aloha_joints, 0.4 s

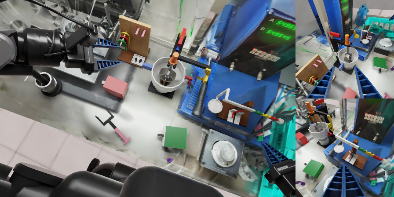R joints 42 -58 -58 -135 67 -56 58, 303 -323 284, 68 48 -55, 56 -83 -3, 0. L joints -1 90 14 -117 -43 -45 -38, 397 192 352, 47 -78 -42, -87 -50 -5, 45. Camera 159 44 882, 26 3 -96, 33 -94 6
[-0.022, 1.573, 0.252, -2.038, -0.748, -0.777, -0.655, 0.44, 0.729, -1.021, -1.009, -2.350, 1.178, -0.982, 1.012, 0.00]

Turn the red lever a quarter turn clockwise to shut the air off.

[-0.472, 1.515, -0.132, -1.858, -0.734, -0.909, -0.591, 0.44, 0.679, -1.094, -0.937, -2.350, 1.191, -0.928, 1.041, 0.00]
